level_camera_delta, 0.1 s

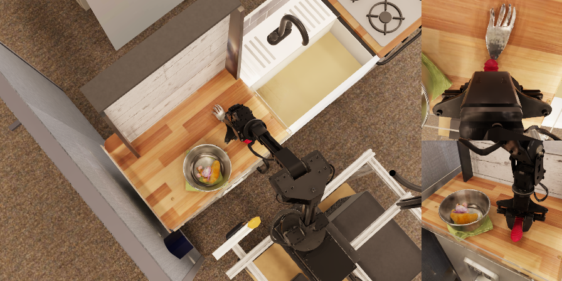R 76 1170 268, 0 100 1, 63 -1 78, 21. Camera 1194, 1 98 20, 100 -1 0

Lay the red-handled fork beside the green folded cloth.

R502507498499502500479
